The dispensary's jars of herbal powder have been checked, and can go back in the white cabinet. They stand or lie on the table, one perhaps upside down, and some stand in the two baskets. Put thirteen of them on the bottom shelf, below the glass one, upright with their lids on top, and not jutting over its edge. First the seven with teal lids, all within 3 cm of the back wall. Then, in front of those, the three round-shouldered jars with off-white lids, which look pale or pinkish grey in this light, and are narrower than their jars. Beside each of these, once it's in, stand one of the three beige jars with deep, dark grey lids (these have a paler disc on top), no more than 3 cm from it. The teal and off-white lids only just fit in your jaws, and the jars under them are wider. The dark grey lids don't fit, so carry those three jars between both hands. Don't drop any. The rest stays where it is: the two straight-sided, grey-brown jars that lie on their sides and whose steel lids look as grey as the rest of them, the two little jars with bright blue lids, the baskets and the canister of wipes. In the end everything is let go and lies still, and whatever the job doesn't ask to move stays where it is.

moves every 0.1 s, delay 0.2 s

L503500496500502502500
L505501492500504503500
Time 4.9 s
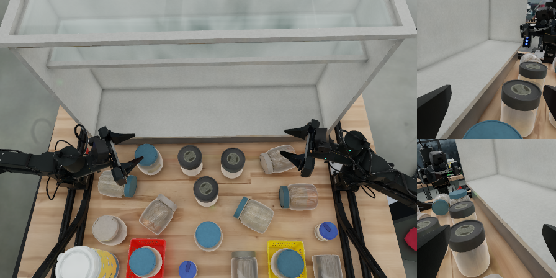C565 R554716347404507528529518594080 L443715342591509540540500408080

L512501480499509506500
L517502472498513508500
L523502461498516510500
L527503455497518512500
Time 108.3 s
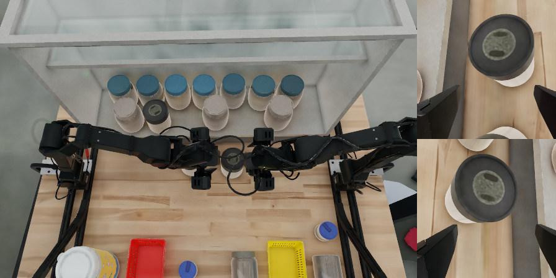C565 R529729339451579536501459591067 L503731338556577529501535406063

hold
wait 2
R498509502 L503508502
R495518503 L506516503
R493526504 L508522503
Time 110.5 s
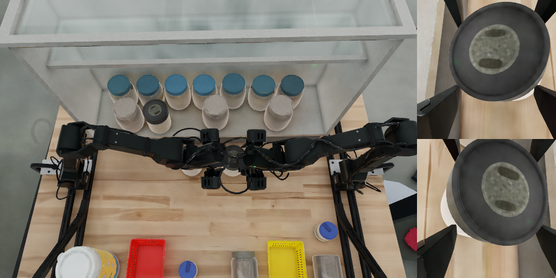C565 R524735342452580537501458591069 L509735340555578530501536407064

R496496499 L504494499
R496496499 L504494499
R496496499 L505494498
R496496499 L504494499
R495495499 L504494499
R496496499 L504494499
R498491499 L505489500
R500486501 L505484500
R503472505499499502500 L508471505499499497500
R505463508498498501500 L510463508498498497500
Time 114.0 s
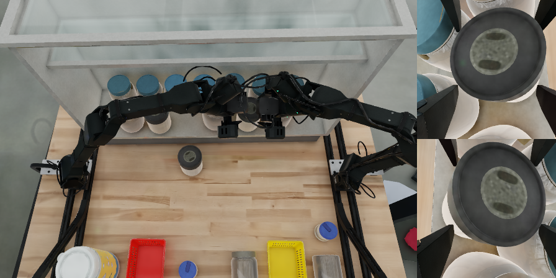C565 R538714375449578537501458591074 L522714373556577530502535407068

R504484486504501499500 L483479487506500502500
R488488477510502498500 L473481478513498504500
R474495471515502497500 L466484470518497505500
R462502465517502497495 L457498465513497505500
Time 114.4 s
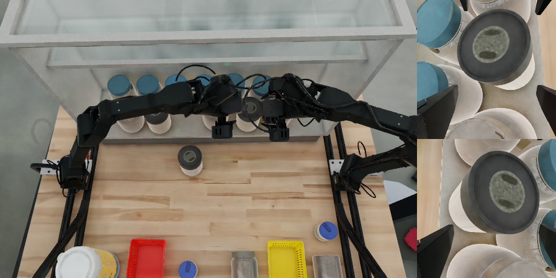C565 R538709369450576541500452588074 L515707368554576537501543410068

R457504464517502497495 L451506466505497504500
R451510462510499498500 L447518467496496504500
R447514462504495499500 L446521467492495503500
R447524469490491502500 L447526470489495501500
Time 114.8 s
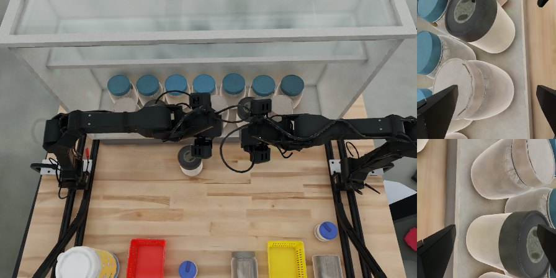C565 R521710355454567558499434575070 L496707354547574547501554416068

R448530475480488504500 L449529471488495500500
R454533483478492505500 L455533474488496496500
R460533487482497504500 L460536476489496492500
R473525495490501503500 L475534484493497490500
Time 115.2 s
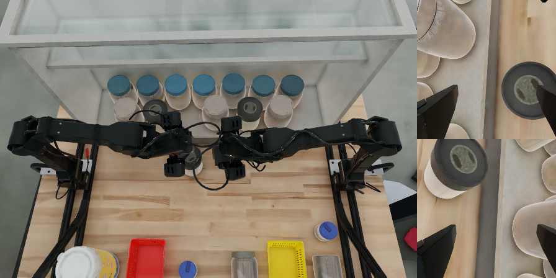C565 R500722344445575536490451587070 L475718343544581539508540409068

R483516498496501502500 L487530491496498489500
R492507501 L497520498499499491500
R497501500 L502513501500500495500
L503505501
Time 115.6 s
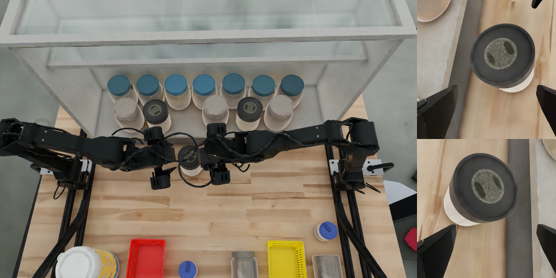C565 R492730343443576531493459591070 L468730338554576535516532407068

L501502500
hold
hold
hold
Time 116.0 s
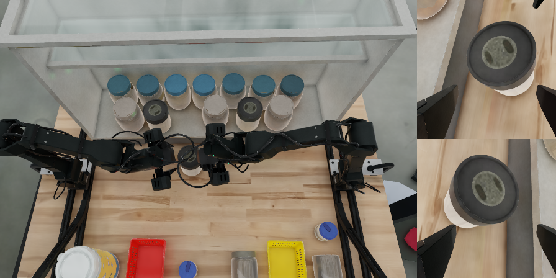C565 R492730343443576531493459591070 L469732339555575535516532407068

hold
R498510501 L503508501
R495519502 L506515503
R492525503 L507523505500500499500
R491527504 L509524506
R491520501 L510518505
R491512500 L509511503
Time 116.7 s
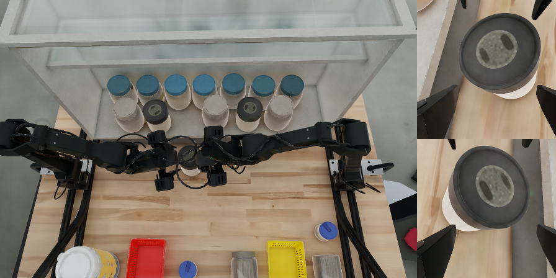C565 R490739345443576531494459591070 L471739340556575535517531407068

R492503497499499501500 L507503502501499499500
R493499495 L507497501
R494497495500499501500 L506496501
R494496495 L506494501500500498500
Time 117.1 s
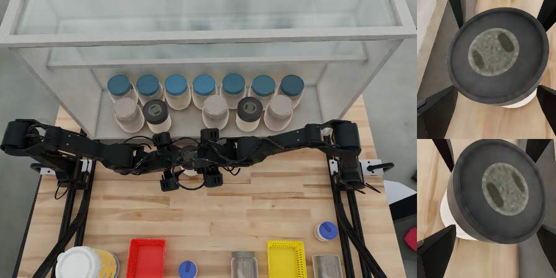C565 R488742345444576531493458591070 L474742341556575536517532407069

R495495496 L505493501
R495492495 L504492501
R495487496499498503500 L504485501
R496481496499498503500 L504479501
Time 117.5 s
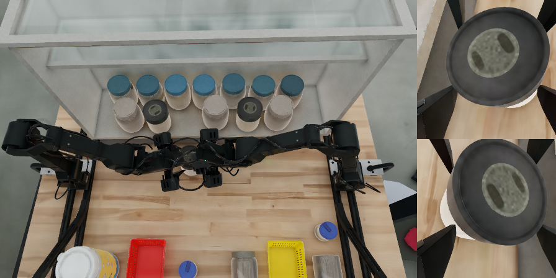C565 R487741345445577532493458590070 L474742341555576536516532407069

R497480496 L503478501
R497480495 L503479501
R496487496 L503486501
R496493496 L503491501
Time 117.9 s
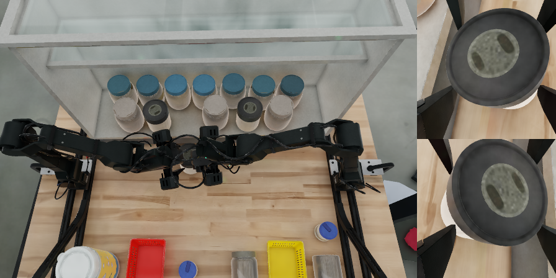C565 R487736345444577532493458590070 L474736341555576535516532407070

R496496496 L503495501
R496496495 L503495501
R496497496 L503495501
R496497496 L504495501
R496496496 L504495501
R496496496 L503495501
R497496496 L503495501
R496496495 L503495501
R496497496 L504494501
R496496496 L503495501
R496496495 L503495501
R496491495 L503490501
R497486496 L502486501
R496473498499500502500 L501473503500500498500
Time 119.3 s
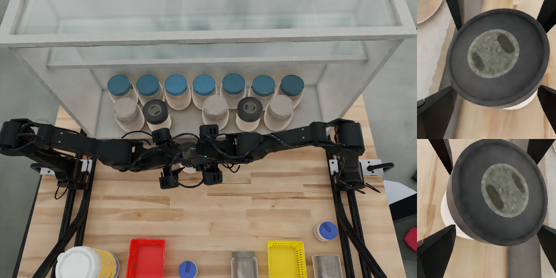C565 R487734345444577532493458590070 L474735341555576535516532407070

R496465499498500501500 L500464504499501498500
R496456505496501501500 L499454511498502498500
R496452511495501502500 L499450517497503498500
R495457523499501502500 L499455528500503499500
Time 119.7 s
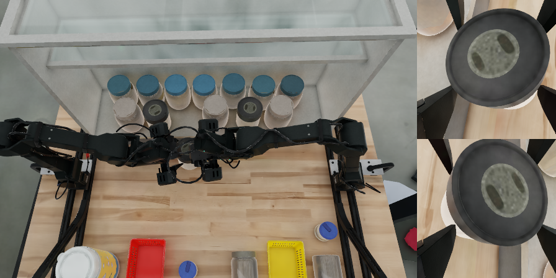C565 R487723346445578531494459591070 L474723342556576533515530406070

R494464532502501501500 L498462536504503499500
R493479539503502500500 L498477544504503497500
R493490541501502499500 L499488546502503496500
R494503536 L500502540501503497500
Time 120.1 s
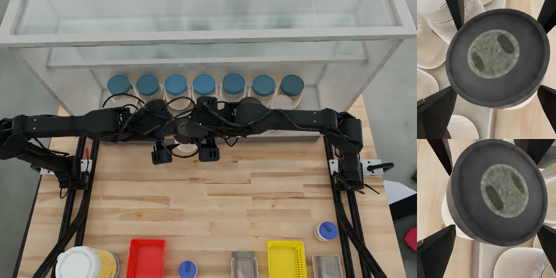C565 R486709359446577533498459591071 L472709356558575532512531406070

R495511530 L502508533501502498500
R495513518 L503510523
R496511511 L503508515
R497508502 L503505506
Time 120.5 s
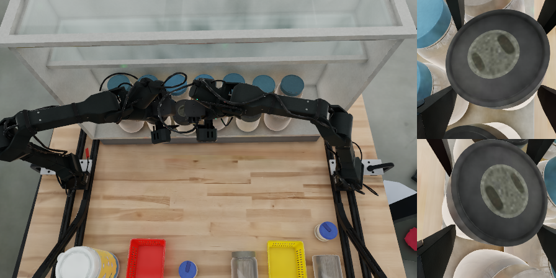C565 R485713374448578534499459591071 L472714371559574531511531405070

R496506498 L503503501
R496502496 L503500499
R497500496 L503497500
R496499496 L503496500
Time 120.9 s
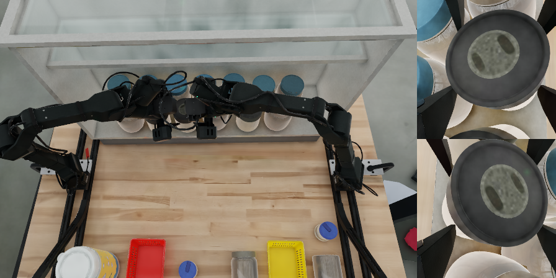C565 R485715375448578534499460591071 L472716372559574531511531405070

R496499496 L503496500
R497498496 L502497500
R497499495 L503496499
R497499495 L502496500
R496498496 L502496500
R496498496 L502496500
R496498495 L503497499
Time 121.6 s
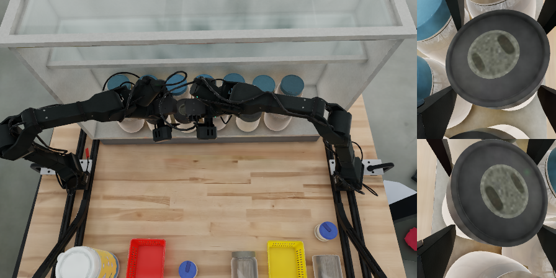C565 R485715375448578534499460591071 L472716372559574531511530405070

R497499495 L503496499
R496498495 L502496500
R496499495 L502497500
R496499496 L502496500
R501500500500499500504 L498497501500500499505
R505500504500500500500 L495499502500500499505
R506496501 L493496501
R507492498 L492494499
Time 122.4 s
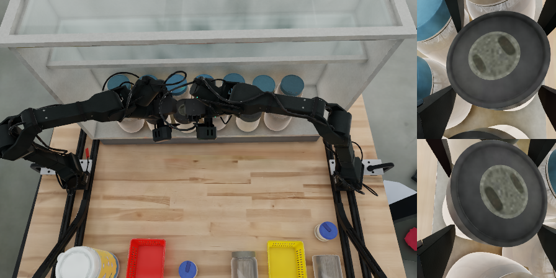C565 R485715374446578533498460592073 L472715372561573530511530405074

R513483491503501500500 L488487492501499500500
R519477486506501500500 L482482487503499499500
R530473477513503502500 L476482476509497496500
R538473471517504504500 L472486466512495493500
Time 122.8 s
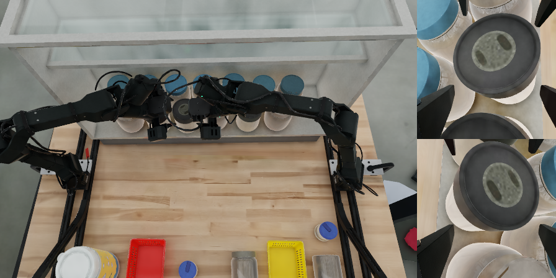C565 R490709371447576536499456590074 L467710369561572532511532406074

R548479468509504505506 L468487456503498492506
R554485469498502507506 L466486452493502492506
R558493470486501509500 L464487451481504492500
R558497471480500510500 L463489452475505493500
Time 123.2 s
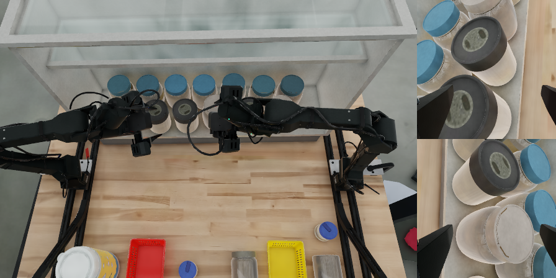C565 R508699359444567548506445584078 L455704353567564537516536408079

R558501472477500510500 L466490458477504494500
R557502472477500511500 L469491463482503494500
R557503472479501511500 L478494477489501496500
R558502472481501511500 L486496486493500497500
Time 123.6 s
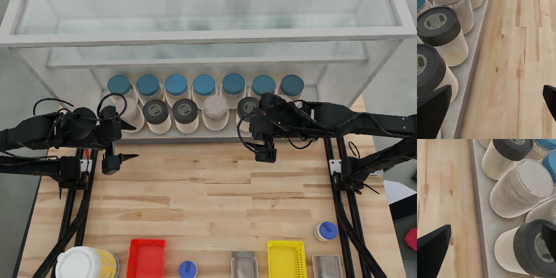C565 R531698347434569528513473596079 L442699336575565515515506401079

R553502474486501510500 L494498494
R548503477490502508500 L498499498
R533502485494502505500
R521501492496501503500
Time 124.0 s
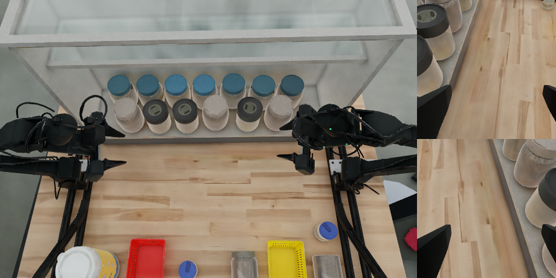C565 R554699336424563516518497598079 L438697332578562511515499401079

R509499497
R502500498
hold
hold
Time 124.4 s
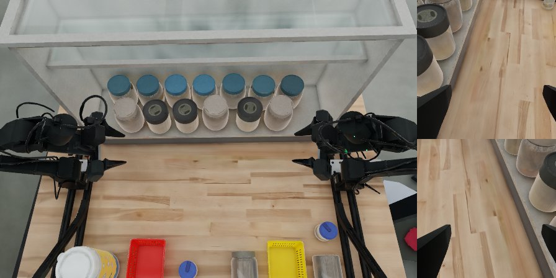C565 R558699335422561515518499598079 L438697332578562511515499401079

hold
hold
hold
hold
